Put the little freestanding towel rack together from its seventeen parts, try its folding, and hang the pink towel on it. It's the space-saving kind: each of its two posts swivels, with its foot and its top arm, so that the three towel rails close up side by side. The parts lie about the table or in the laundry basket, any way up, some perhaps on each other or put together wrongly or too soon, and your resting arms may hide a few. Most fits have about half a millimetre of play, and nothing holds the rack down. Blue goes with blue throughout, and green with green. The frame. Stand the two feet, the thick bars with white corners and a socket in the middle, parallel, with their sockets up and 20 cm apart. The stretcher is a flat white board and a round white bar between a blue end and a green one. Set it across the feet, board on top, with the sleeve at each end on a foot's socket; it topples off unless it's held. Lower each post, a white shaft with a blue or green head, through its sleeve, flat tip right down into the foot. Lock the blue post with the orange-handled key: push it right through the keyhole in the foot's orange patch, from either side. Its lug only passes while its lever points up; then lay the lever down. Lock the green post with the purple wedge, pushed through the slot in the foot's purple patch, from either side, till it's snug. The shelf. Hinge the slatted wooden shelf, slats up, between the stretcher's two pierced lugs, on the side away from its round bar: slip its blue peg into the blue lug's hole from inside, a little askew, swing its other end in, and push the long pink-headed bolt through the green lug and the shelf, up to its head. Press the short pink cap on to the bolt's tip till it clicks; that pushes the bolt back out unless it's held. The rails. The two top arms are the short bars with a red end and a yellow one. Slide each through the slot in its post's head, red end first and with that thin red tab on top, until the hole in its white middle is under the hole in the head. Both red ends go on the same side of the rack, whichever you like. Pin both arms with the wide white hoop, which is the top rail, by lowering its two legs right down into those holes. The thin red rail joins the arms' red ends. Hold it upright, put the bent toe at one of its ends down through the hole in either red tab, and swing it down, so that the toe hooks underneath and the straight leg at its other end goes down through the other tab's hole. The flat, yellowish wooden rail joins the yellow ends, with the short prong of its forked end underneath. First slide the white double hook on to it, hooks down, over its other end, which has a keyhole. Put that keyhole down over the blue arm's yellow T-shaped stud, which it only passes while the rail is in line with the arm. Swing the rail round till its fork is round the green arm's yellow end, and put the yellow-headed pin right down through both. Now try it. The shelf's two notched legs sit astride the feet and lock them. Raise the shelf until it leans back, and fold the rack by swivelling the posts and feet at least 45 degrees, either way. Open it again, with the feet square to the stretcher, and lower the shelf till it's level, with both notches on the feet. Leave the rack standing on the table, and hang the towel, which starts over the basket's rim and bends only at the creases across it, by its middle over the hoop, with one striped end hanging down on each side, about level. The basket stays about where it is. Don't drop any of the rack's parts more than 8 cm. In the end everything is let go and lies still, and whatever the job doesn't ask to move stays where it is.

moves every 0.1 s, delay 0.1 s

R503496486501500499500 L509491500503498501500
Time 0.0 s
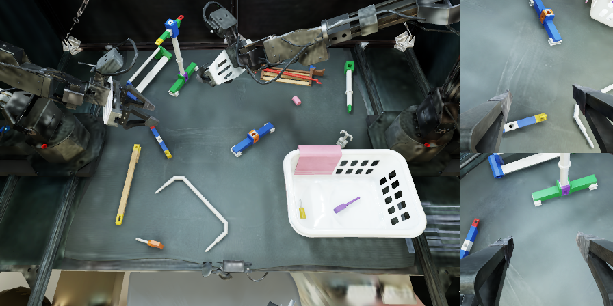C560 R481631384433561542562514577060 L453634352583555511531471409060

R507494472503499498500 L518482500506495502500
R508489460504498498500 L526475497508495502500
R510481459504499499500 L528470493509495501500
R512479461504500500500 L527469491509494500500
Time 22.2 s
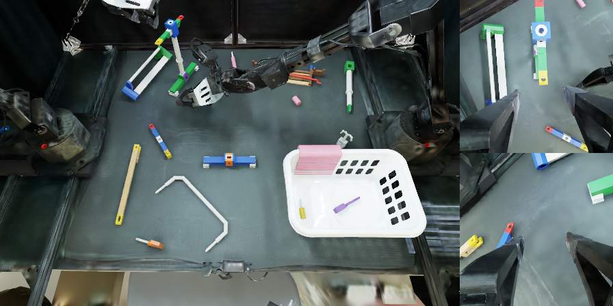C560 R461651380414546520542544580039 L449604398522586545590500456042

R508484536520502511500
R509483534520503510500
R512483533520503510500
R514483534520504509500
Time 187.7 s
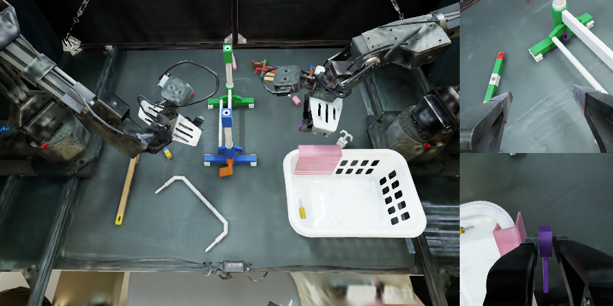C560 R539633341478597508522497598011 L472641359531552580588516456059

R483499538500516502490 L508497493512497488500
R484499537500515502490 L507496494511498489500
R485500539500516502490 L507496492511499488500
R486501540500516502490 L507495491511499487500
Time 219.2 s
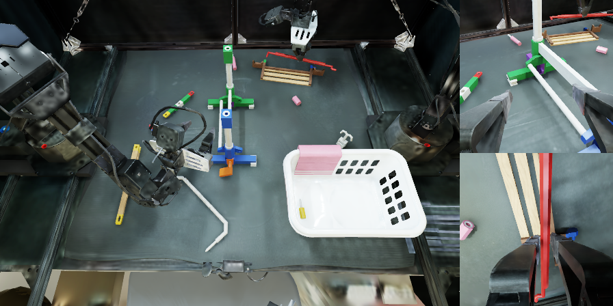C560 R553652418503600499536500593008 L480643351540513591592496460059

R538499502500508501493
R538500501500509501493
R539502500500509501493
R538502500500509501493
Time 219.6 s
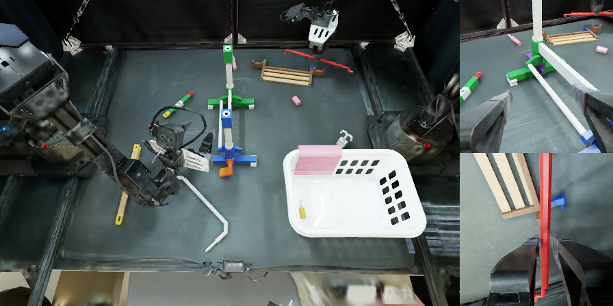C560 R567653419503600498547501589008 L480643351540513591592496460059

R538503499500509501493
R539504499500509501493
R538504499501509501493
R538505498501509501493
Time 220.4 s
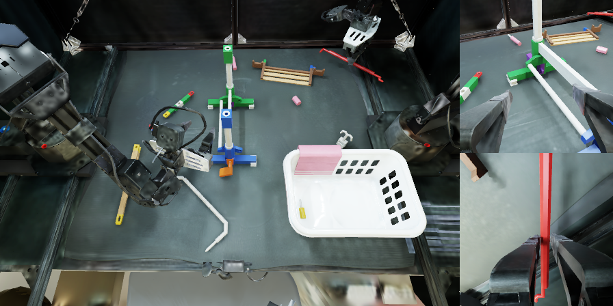C560 R594657419501600498567501575008 L480643351540513591592496460059

R510512499
R507513498500501500493
R506513498
R505512498499501500493
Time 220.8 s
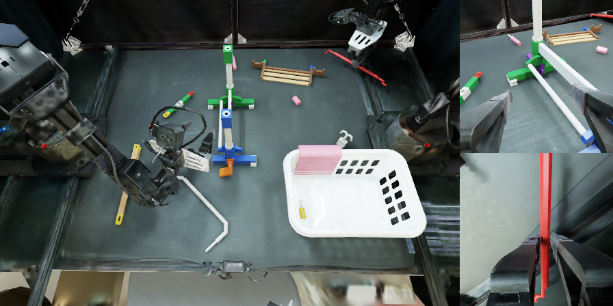C560 R598660419500600500569500572008 L480643351540513591592496460059

R505510498
R506510497
R505510497499501500493
R505510498
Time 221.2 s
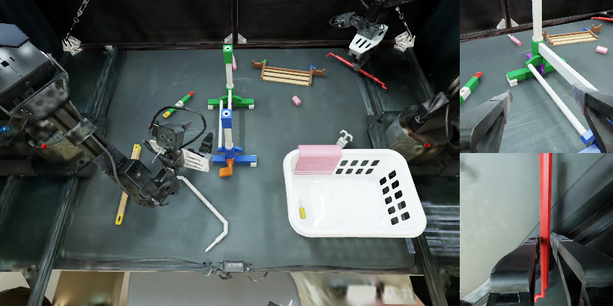C560 R600663418500600500570500571008 L480643351540513591592496460059

R503508498
R502506497
R502504497
R502504497
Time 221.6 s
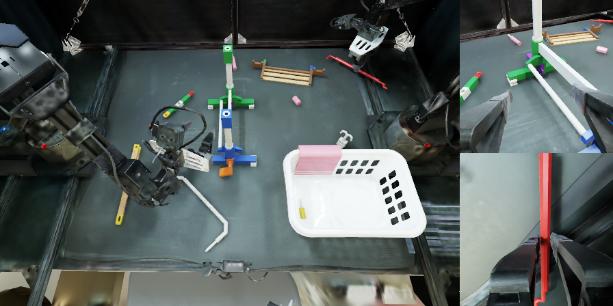C560 R600664419500600501571500571008 L480643351540513591592496460059

R502504497
R502504497
R501503498
R502502498
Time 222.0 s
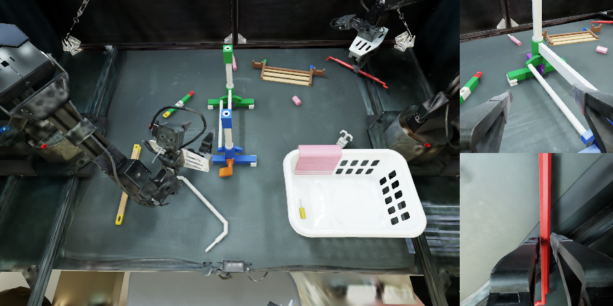C560 R600665418500600500571500571008 L480643351540513591592496460059

R501502498
hold
hold
hold
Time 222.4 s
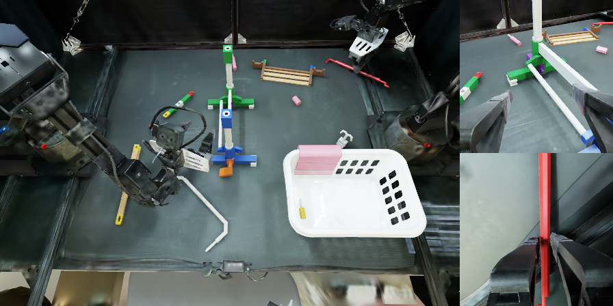C560 R601665418500600500571500571009 L480643351540513591592496460059

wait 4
R500503500
R500505500501502500493
R500508500
R499508500
R499509500
R500511499
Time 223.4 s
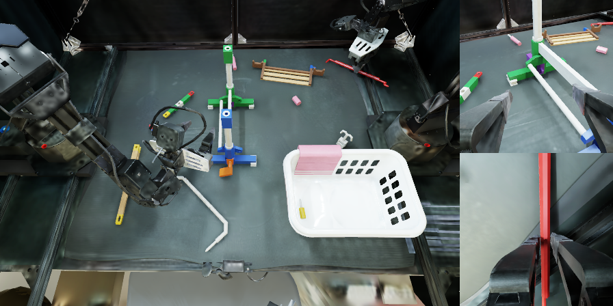C560 R600665419500600501571500570009 L480643351540513591592496460059

R500511499
R500511498
R500511497
R500511497
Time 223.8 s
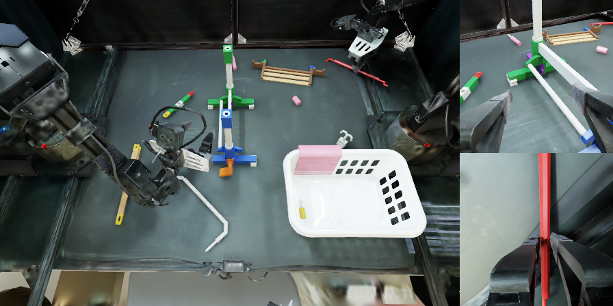C560 R600665419499600502572499570008 L480643351540513591592496460059

R500510497
R501510497
R501510497
R500510497
R500510497
R501510497
R501510497
R501510497
R500510496
R501510497498500500514
R501510497498501500510
R501508497499501500506
R498500502
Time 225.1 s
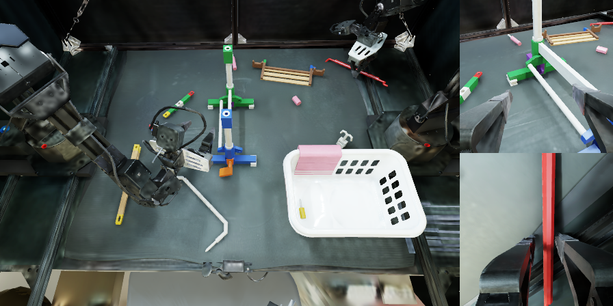C560 R601669417500600499572501569018 L480643351540513591592496460059

R498500501
R498499502
R498499502
R498499502
R498499502
R498499502
R498499502
R498499502
R498499502
R498499502
R498500501
R498499502
R498499501
hold
R498499502
R498499502501500500483
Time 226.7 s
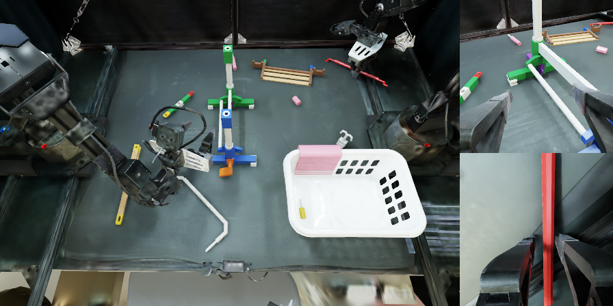C560 R601669417500600500572500569018 L480643351540513591592496460059

R498499502501500500483
R498499501500500500494
R498500500
R498499500
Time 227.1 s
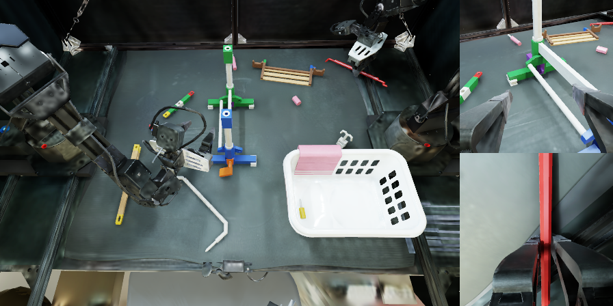C560 R601669418500600500572500569005 L480643351540513591592496460059

R498499500
hold
R498499501
hold
R499495501
R499490502
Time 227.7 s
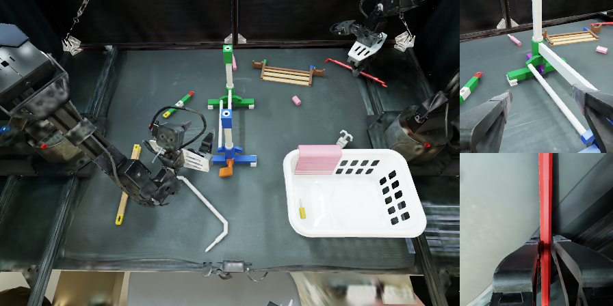C560 R601669417500600500572500569005 L480643351540513591592496460059

R496485501
R491480501
R486482499
R484486498
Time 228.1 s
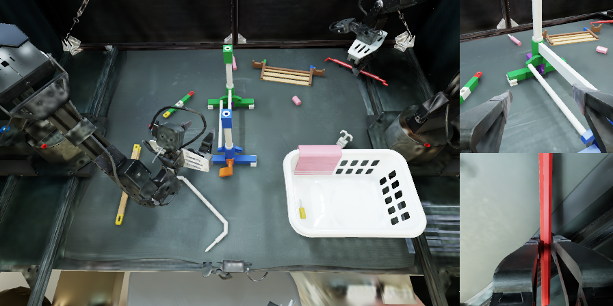C560 R599665416500600498572501569005 L480643351540513591592496460059

R486489498
R489491500
R491493499
R492493500
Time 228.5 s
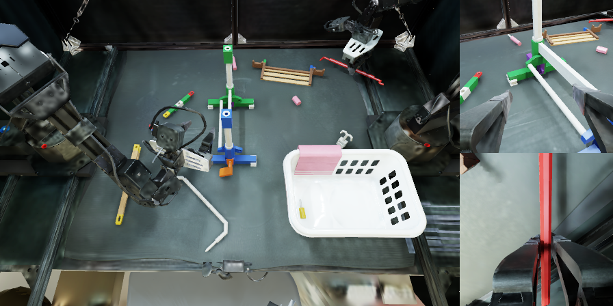C560 R595663414501600498572501569005 L480643351540513591592496460059

R493494500
R493494500
R493495498
R494495500
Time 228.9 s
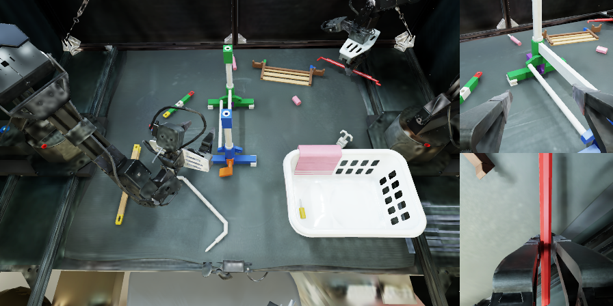C560 R592662413500600498572501569005 L480643351540513591592496460059

R497495501
R500496502
R501496502
R500496503
R501496503
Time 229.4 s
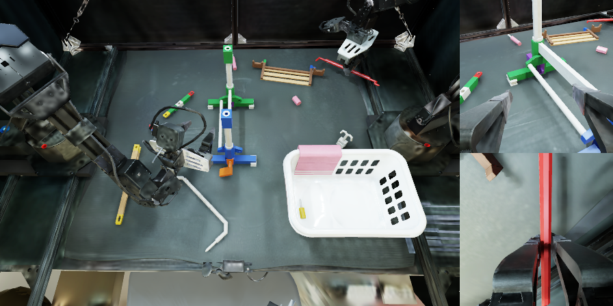C560 R591662412500600498572501569005 L480643351540513591592496460059

R501497502
R501498502
hold
hold
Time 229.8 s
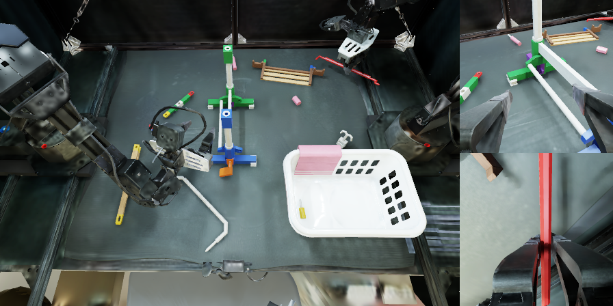C560 R591661413500600500572500569005 L480643351540513591592496460059

hold
R498499500500508500496
R496498498500517501496
R495497497500521501496
R493496497500521500496
R493497496499521500496
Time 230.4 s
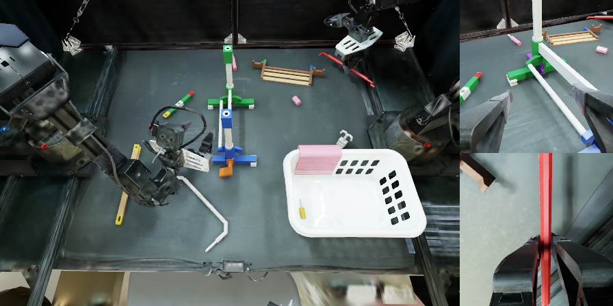C560 R590660412500600500585500552005 L480643351540513591592496460059

R492497496500520500496
R492496498500521500496
R491496498500521500496
R492496498500521500496
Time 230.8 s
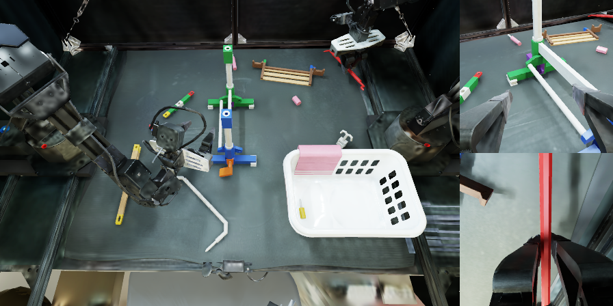C560 R588660411500600500597500526005 L480643351540513591592496460059

R491496499500520500496
R492498499500520500496
R491500499500520500496
R493508499500515501496
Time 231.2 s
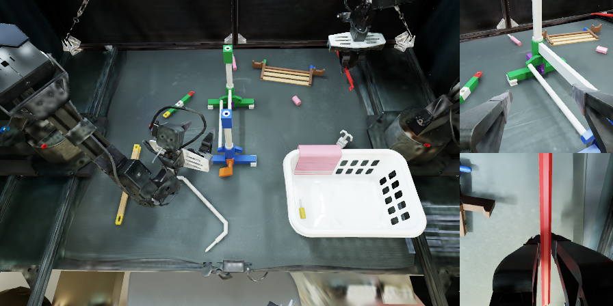C560 R586659410500600499600500497005 L480643351540513591592496460059

R495514500501509500496
R496518499500506500496
R498518496499504499496
R499516495498503499496
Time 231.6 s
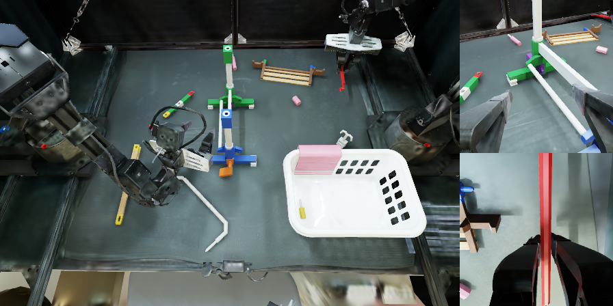C560 R584662411499600502599501484005 L480643351540513591592496460059

R500512494
R500512494
R500512494
R500513494
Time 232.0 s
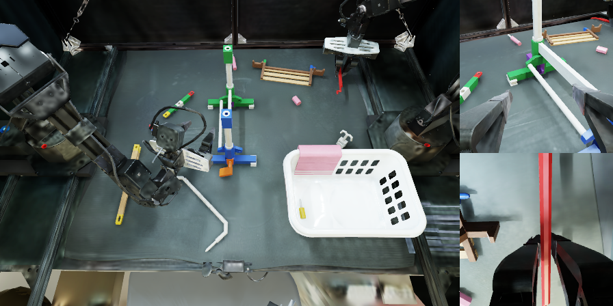C560 R584665412499600502598501481005 L480643351540513591592496460059

R500511494
R500511494
R500508494
R501506494
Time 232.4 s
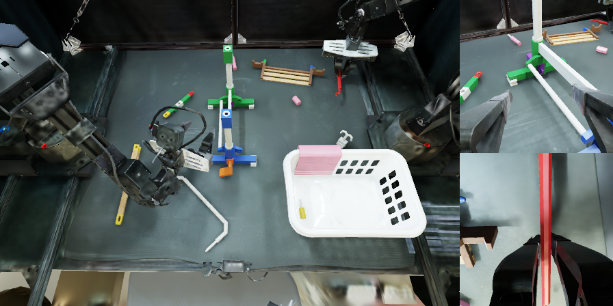C560 R584667412499600502598501481005 L480643351540513591592496460059

R500506493
R500506494
R500505494
R501505494
R500503495
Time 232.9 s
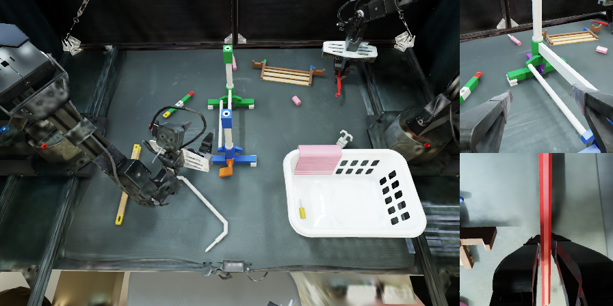C560 R584668411499600501598501481005 L480643351540513591592496460059

R500502497
hold
hold
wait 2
R500500499500500500514
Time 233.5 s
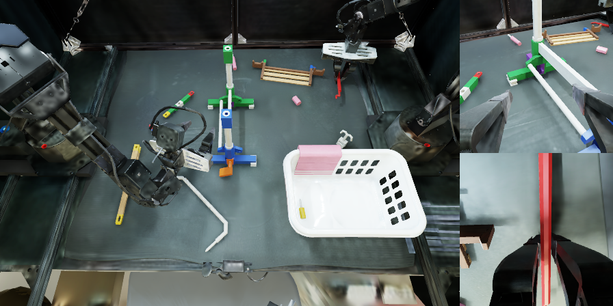C560 R584668410500600500598500482005 L480643351540513591592496460059

R500500500500500500510
R500501500500500500506
hold
hold
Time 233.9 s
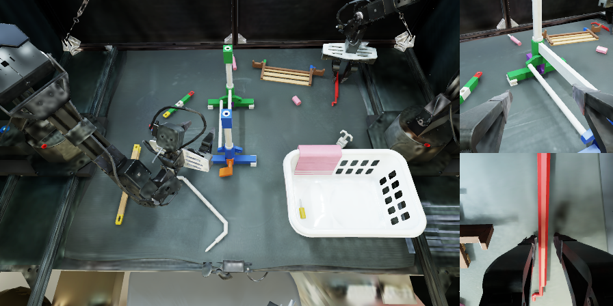C560 R584668410500600500598500482015 L480643351540513591592496460059

hold
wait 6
R500486500
R500472500
R494464505501495500500
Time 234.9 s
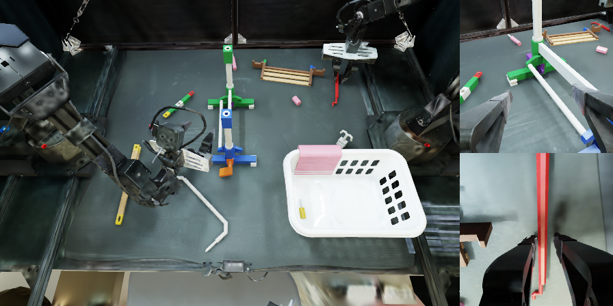C560 R584667409501600499598499482015 L480643351540513591592496460059

R488462511502490501500
R484472514503483501500
R481480515503479501500
R478486516503477500500
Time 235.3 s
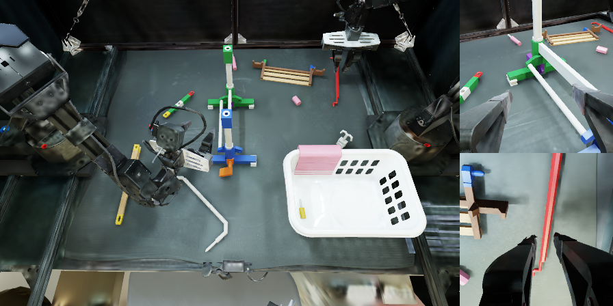C560 R581658411501600499600499496015 L480643351540513591592496460059

R478490515502477500500
R477493514502477500500
R477493513502477500500
R476493514502477500500
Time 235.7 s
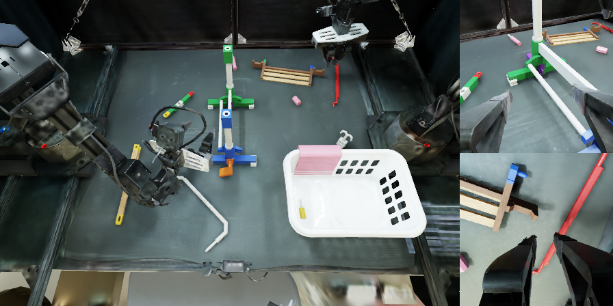C560 R574656414501600500597499525015 L480643351540513591592496460059

R475493514502477500500
R476494513502477500500
R475494512503477500500
R474494511503477500500
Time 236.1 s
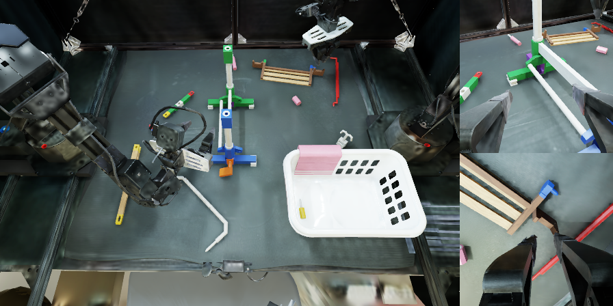C560 R567655417502600501586498552015 L480643351540513591592496460059

R474494511502477500500
R474494510502477500500
R473494509502477500500
R473494509502477500500
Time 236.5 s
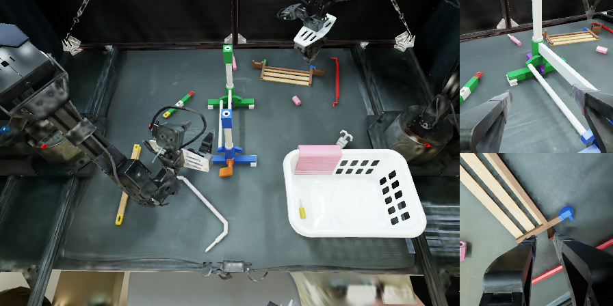C560 R559655419503600503567496574015 L480643351540513591592496460059

R472494508502477500500
R473494507502479500500
R476494507502481500500
R480494506502485501500
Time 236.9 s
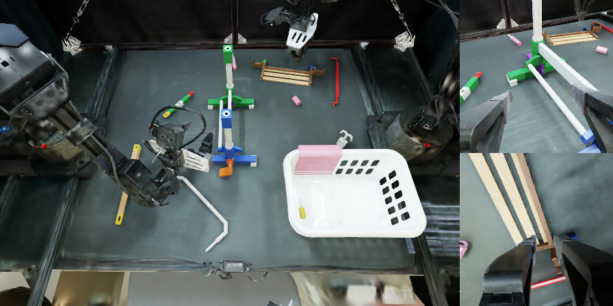C560 R551655420503600504544495590015 L480643351540513591592496460059

R487493505502491501500
R489493505502493501500
R488493505502493501500
R487493505502492501500
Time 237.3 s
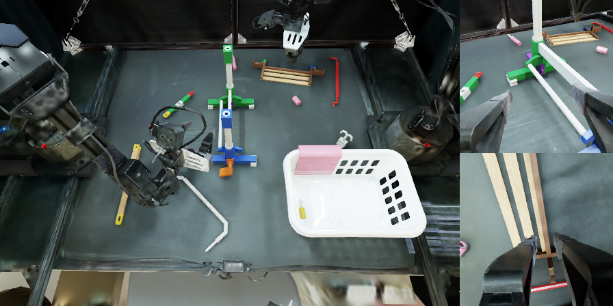C560 R547656421503600505532494595015 L480643351540513591592496460059

R487493504502492502500
R487493504502492502500
R488493505501492501500
R490493505502495502500
